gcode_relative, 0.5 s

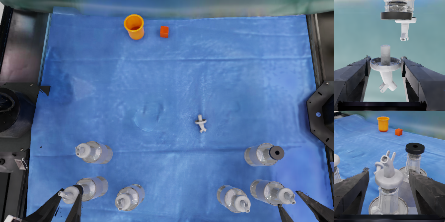R -208 -232 165, 83 56 0, 56 -83 0, 42. L -199 211 206, 90 -28 -34, 30 95 -1, 31. Camera -142 5 680, 24 4 -97, 1 -100 -4

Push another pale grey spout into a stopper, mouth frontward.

T1 G91 G1 X0.0 Y0.0 Z0.0 A0.0 B0.0 C0.0 S43.2
T2 G91 G1 X0.8 Y2.0 Z-4.9 A0.0 B-0.2 C-0.1 S0.0
